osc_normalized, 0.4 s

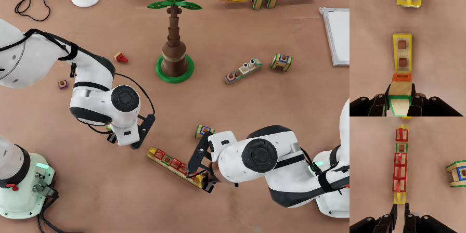R -31 -89 132, 13 23 -97, 89 -46 1, 17. L 139 210 61, 12 24 -97, -89 45 0, 32. Camera -236 -6 1048, 40 2 -92, 0 -100 -2

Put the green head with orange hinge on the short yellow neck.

[0.000, 0.000, 0.000, 0.000, 0.000, 0.000, 0.63, -0.012, 0.007, -0.028, -0.004, 0.012, 0.013, 1.00]
